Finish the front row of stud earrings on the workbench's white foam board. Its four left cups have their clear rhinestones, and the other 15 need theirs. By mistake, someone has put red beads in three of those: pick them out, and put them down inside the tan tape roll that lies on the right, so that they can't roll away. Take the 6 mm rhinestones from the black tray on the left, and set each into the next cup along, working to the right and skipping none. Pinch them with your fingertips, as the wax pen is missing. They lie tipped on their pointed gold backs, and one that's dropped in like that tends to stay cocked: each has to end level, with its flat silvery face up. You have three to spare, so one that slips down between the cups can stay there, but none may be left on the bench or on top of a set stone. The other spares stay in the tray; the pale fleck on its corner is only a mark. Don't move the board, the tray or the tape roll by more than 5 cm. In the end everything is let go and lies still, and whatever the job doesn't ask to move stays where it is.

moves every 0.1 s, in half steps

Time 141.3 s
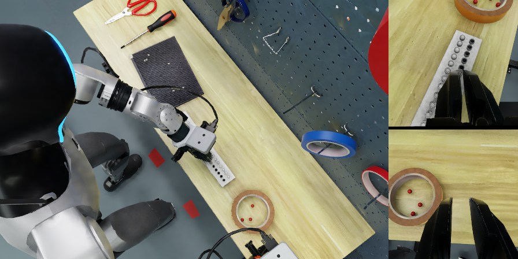C574 R544695240556571543562500421017e476650214 L511710288563565458447497416005e442658319

L516518477504512486500
L507514497
L507504497
L507494497
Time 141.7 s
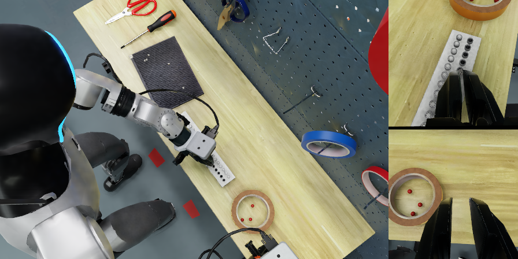C574 R544695240556571543562500421017e476650214 L511713287563564457444500417005e444658317

L508492495
L506492494
L508492495
L505494496
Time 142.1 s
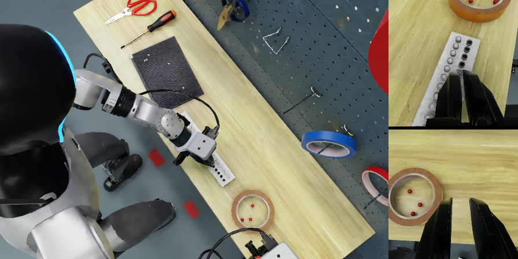C574 R544695240556571543562500421017e476650214 L511713287564564457444500417005e444658316

L504496498
L504498498
hold
hold
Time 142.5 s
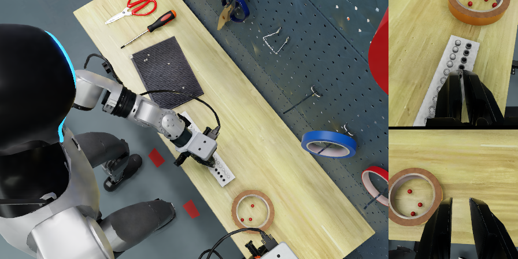C574 R544695240556571543562500421017e476650214 L512712286564563456444500417005e444658316

hold
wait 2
L499506502
L499512502
L499514502
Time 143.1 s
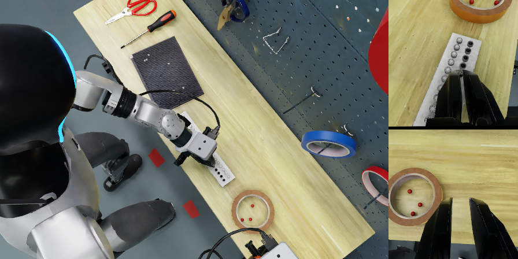C574 R544695240556571543562500421017e476650214 L512713286564563457444500417005e444658316

L500510500
L500504500
hold
hold
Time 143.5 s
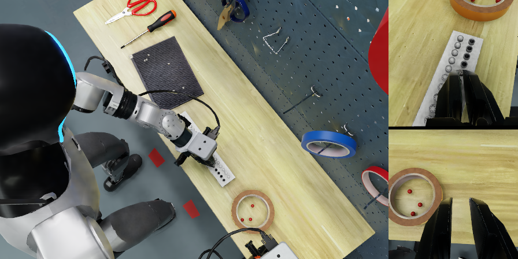C574 R544695240556571543562500421017e476650214 L512714287564563457444500417005e445658315

hold
L498500499500500500514
L500500500500500500506
hold
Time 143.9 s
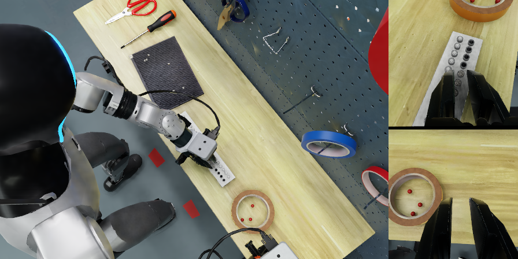C574 R544695240556571543562500421017e476650214 L512714287564563456444500417013e445658315

hold
hold
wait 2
L499488502
L500472500
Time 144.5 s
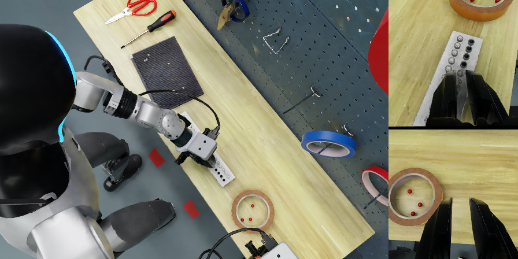C574 R544695240556571543562500421017e476650214 L512713287564563457444501417011e444658316

L485466521500494507500
L468472544499488516500
L448480573499480528500
L434488596500474535500
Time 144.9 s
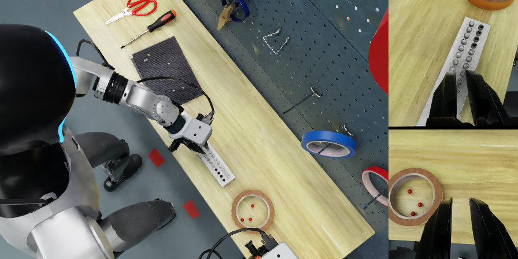C574 R544695240556571543562500421017e476650214 L505710297560571463450497413011e438656324

L428490606501470536500
L428490606501468536500
L426492612505466538500
L426494612506464536500
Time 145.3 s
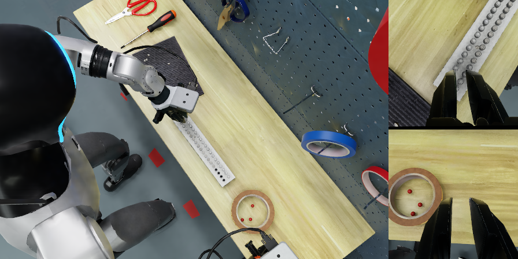C574 R544695240556571543562500421017e476650214 L492709318547585477469492405011e431651333

L423496617508462536500
L424496620511462535500
L423496622512460533500
L424496623513458532500e485480517
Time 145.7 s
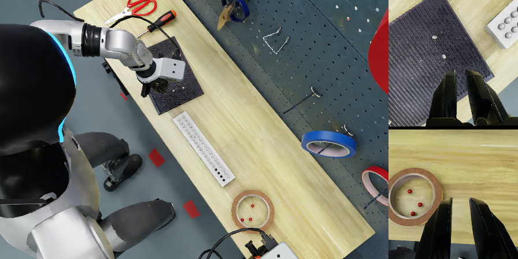C574 R544695240556571543562500421017e476650214 L480709336534594491488494401011e427646337

L421496628514458530500e487480513
L420496629515458528500
L427516619516464524500
L441536595515470518500
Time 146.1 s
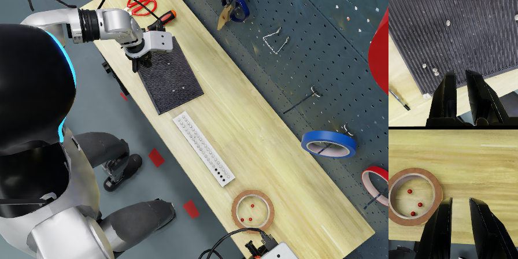C574 R544695240556571543562500421017e476650214 L467711357517598505513503401011e427644339

L462542559510482511500
L479536530507490504500
L488518516
L493506512
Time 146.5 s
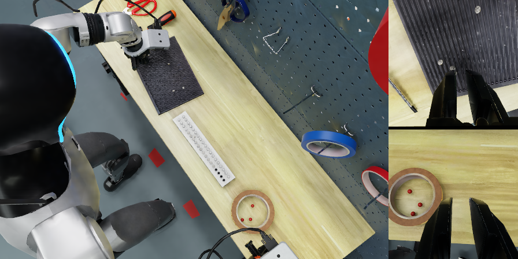C574 R544695240556571543562500421017e476650214 L465716361515599508518505402011e429645338

L490500513
L490498513
L491498511
L492498509
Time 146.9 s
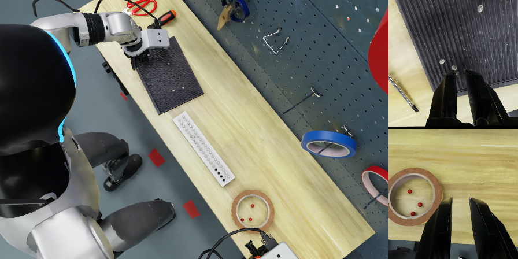C574 R544695240556571543562500421017e476650214 L464716362515599509519506402011e429645338

L492498509
L493498507
L495500504
L498500503
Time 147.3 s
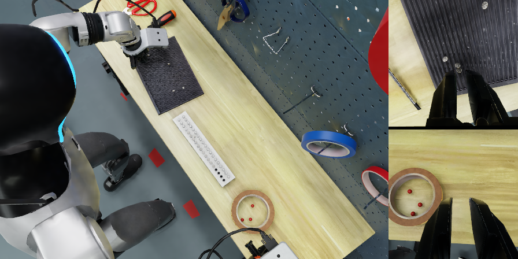C574 R544695240556571543562500421017e476650214 L463716362514599509519507402011e429645338

hold
hold
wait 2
L501504498
L501510498
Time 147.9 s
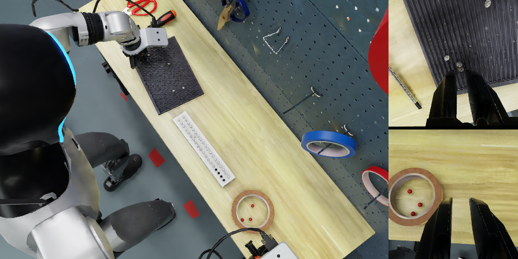C574 R544695240556571543562500421017e476650214 L463717363514599510520507402011e429645338

L501514498
L500512496
L500506496
L502504497
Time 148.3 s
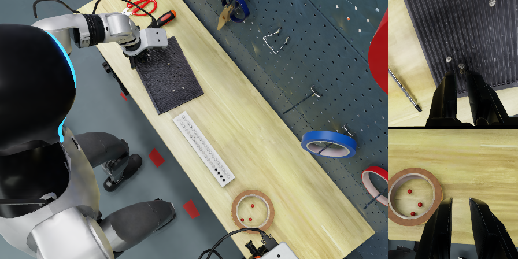C574 R544695240556571543562500421017e476650214 L463718363514598511520508402011e430646338

L501504494
L500502496
L503502495
L501502494
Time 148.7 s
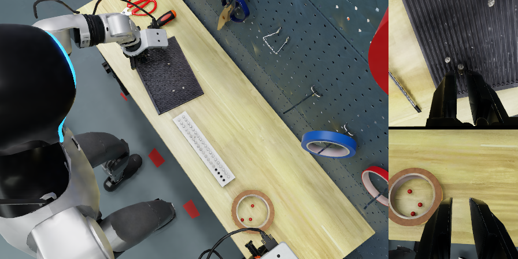C574 R544695240556571543562500421017e476650214 L463718363514599510520507402011e430646338

hold
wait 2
L501502498497500501495
L500500500497500501495
L499500502500500500495
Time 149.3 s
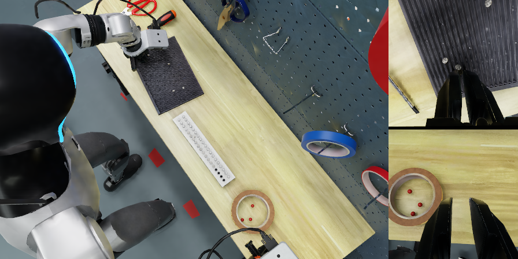C574 R544695240556571543562500421017e476650214 L463718362514599509520506402005e430646338

hold
hold
hold
L499500502500500500507
L499486502
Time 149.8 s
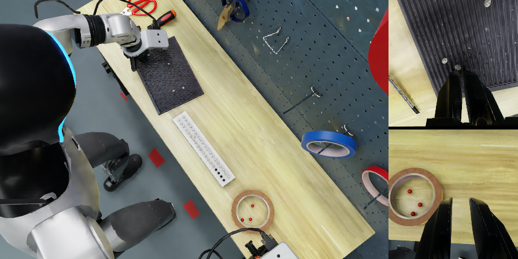C574 R544695240556571543562500421017e476650214 L463718362514599509519507402005e430646338

L499472502
L517452473495506497500
L533440447491512492500
L557458408484522483500
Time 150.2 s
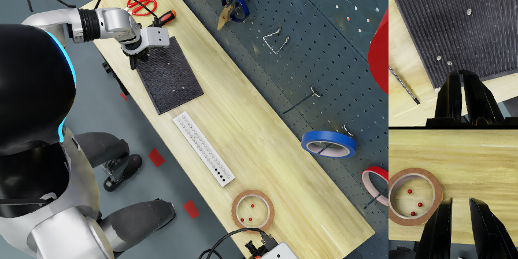C574 R544695240556571543562500421017e476650214 L466711358516598507514505401005e427644339

L572478387482528480500
L583492373478532475500
L584494371479534473500
L583496370480534471500
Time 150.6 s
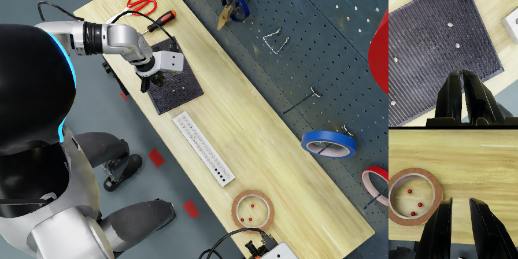C574 R544695240556571543562500421017e476650214 L480709337530595491495492400005e429648336

L582496367479534469500
L580496373482532468500
L580496373485532467500
L580498373486532466500
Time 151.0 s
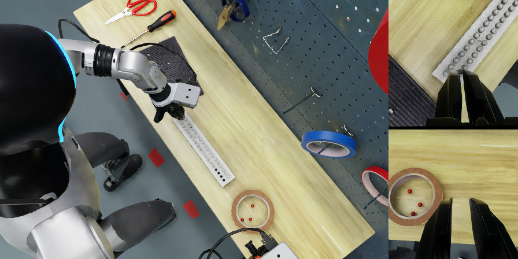C574 R544695240556571543562500421017e476650214 L494709314544586473474483405005e434653330

L582498374486530466500
L581498376489530465500
L581496372490530463500
L565502399495524471500
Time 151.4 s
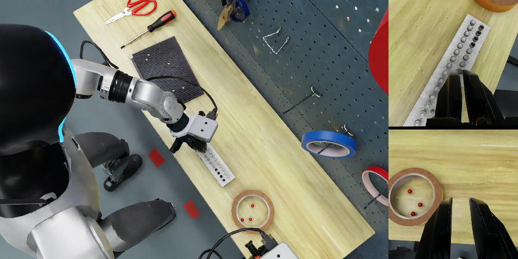C574 R544695240556571543562500421017e476650214 L508709292554573459455484412005e442657321

L555502411495520474500
L530512451498512485500
L514518473498508492500
L504512490
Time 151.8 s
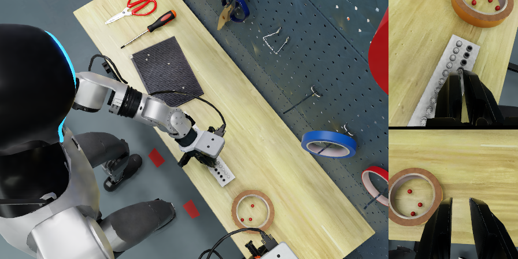C574 R544695240556571543562500421017e476650214 L513712286558569456450487414005e447657315

L503502488
L505494484
L505494484
L505492484
